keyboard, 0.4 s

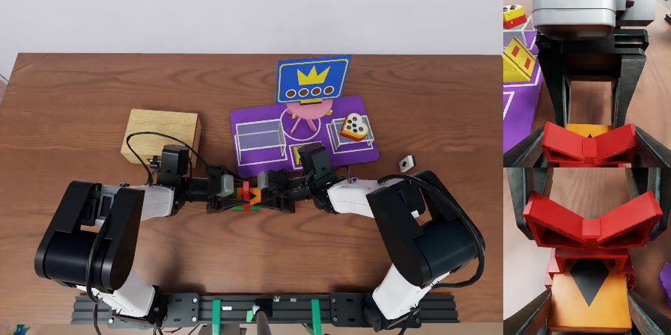R 23 751 201, -87 50 -2, -1 1 100, 44. L -12 710 201, 96 26 3, 3 0 -100, 50. Camera 793, 1 94 35, 100 -1 0

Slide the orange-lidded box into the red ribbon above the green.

R> a5 f1 x44 L> x42
